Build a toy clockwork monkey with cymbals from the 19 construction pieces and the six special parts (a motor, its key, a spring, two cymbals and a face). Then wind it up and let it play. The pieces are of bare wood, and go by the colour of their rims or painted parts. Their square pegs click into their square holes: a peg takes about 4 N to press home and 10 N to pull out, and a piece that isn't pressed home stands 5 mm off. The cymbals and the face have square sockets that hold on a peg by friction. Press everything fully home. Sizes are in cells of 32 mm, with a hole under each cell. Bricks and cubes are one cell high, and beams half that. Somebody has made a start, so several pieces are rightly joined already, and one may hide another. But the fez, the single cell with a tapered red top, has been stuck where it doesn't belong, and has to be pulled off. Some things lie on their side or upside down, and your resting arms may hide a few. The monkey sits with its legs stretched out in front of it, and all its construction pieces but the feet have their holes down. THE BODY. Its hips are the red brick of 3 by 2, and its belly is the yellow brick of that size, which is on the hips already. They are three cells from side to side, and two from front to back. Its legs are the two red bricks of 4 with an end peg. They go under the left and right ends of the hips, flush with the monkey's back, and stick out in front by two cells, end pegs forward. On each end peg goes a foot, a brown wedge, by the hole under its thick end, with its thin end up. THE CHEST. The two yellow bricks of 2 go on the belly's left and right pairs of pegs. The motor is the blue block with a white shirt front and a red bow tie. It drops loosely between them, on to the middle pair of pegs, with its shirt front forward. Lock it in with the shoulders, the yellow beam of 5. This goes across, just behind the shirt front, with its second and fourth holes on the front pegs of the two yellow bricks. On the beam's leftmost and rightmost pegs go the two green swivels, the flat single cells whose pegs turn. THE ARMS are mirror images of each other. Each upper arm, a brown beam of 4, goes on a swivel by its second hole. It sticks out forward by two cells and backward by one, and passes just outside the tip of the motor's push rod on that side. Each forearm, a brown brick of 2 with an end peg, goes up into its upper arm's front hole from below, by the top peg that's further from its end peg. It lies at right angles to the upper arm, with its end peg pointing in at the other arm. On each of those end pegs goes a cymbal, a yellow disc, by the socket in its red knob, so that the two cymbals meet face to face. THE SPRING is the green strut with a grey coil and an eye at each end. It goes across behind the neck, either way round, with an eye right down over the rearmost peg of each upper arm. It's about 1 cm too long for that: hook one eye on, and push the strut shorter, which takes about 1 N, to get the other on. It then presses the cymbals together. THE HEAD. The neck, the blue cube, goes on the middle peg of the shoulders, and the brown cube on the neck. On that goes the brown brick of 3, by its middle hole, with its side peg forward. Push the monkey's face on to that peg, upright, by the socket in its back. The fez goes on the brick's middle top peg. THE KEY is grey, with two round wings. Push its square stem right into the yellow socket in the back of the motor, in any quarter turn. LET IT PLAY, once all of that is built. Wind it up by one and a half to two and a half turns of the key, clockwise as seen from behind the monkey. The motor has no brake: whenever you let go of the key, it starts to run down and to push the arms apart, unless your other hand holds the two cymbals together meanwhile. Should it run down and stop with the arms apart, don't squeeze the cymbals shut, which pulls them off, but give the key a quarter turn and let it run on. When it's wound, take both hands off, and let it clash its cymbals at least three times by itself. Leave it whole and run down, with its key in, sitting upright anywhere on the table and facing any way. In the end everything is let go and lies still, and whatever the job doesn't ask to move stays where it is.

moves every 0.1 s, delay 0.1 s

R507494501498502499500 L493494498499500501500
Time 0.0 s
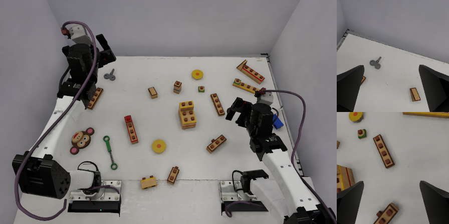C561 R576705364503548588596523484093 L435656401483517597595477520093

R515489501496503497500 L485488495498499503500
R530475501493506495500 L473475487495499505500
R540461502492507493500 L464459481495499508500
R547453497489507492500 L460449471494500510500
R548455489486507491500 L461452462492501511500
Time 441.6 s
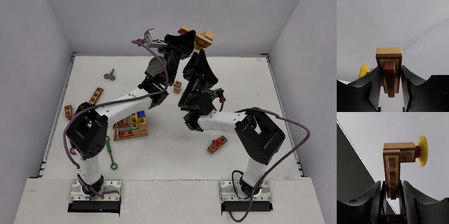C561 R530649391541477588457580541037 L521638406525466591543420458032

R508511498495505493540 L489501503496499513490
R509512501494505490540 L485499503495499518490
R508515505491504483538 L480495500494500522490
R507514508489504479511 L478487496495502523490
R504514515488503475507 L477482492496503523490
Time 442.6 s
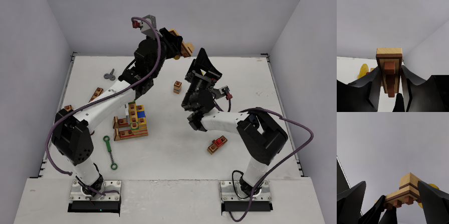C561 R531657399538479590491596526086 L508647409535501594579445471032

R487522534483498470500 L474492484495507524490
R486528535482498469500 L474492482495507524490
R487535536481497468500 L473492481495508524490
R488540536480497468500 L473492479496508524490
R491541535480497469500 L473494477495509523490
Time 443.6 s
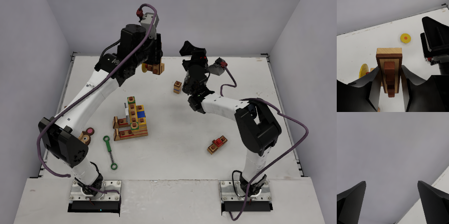C561 R525673421522494597546589495086 L490658399538543582592491462032

R503545528479496472500 L475501470494512522490
R505545527479496473500 L475500470494513521490
R507545524478495473500 L477503469493513521490
R509546523478495474500 L477508468492513521490
R512547521478494474500 L479511466491514521490
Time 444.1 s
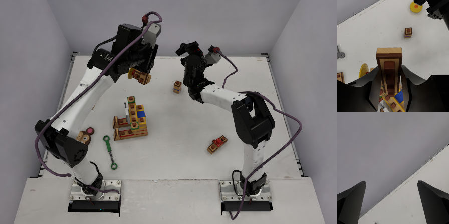C561 R525686431516510598569570481086 L482663390535562570585510449032

R513547519478494475500 L481512466491515520490
R515548516477493475500 L482513465490515520490
R516547514477493476500 L483513465490515519490
R518545511477492476500 L484513464490516519490
R520545509477492477500 L487515463489516519490
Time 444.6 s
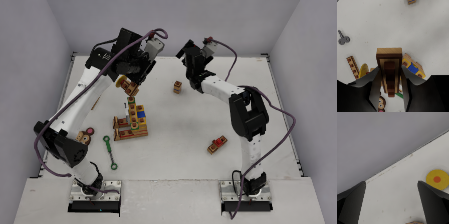C561 R528700439511529595585547475086 L475671380528578556573521435032

R522545506477492478500 L489517460488517518490
R523545504476491479500 L489519459487517518490
R524544501476491480500 L489521459486517518490
R525543499475490480500 L488524457484517519490
R526542495475489481500 L488525455483517519490
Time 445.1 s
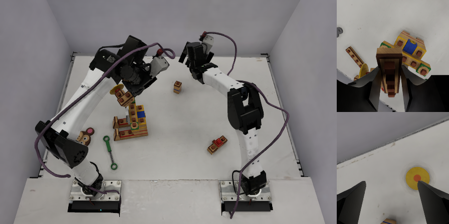C561 R533712442509548587594525476086 L473676370523588541556523420032

R527541492475489482500 L489526454482517518490
R526540491477490485500 L489526454481517518490
R524538491479491487500 L489525454480517517490
R519537496485494490500 L490523455480517516490
R515535501490496492500 L490521455480516515490
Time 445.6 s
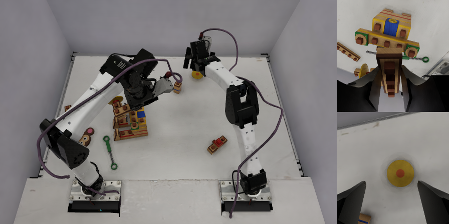C561 R539725441507568573599505485086 L472685356512597520533515407032

R511526502494498494500 L491516464484512512490
R509515502497499495500 L491517472487508510490
R509504502499500496500 L491518479490505508490
R509497503501501497500 L492520481491504507490
R509497504501501497500 L494514485493504505490
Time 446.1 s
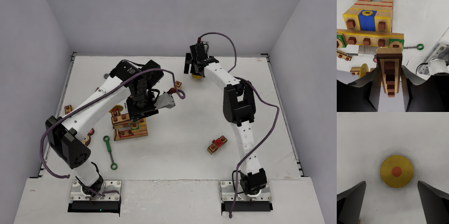C561 R540732441507572569599502488086 L470691348504600506523505403032

R509497504501501497500 L498510489496503503490
R509497504501501497500 L498508491497502501490
R508497503 L498509491497502502490
R506499502 L497508491497501501490
R503501500 L497506492
